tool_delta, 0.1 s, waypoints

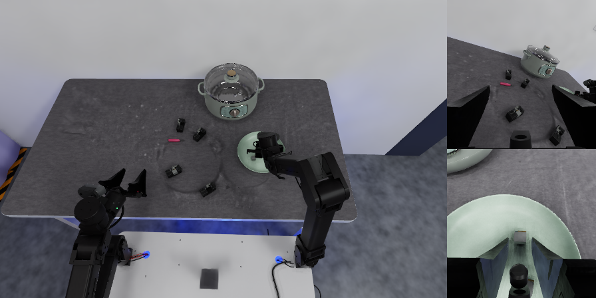R 179 901 546, 8 71 70, 99 -1 -10, 31. L -291 720 346, 31 13 94, 89 -39 -24, 88. Camera 926, 0 86 52, 100 1 0

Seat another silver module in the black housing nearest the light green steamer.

R501500499501501500478 L500500500
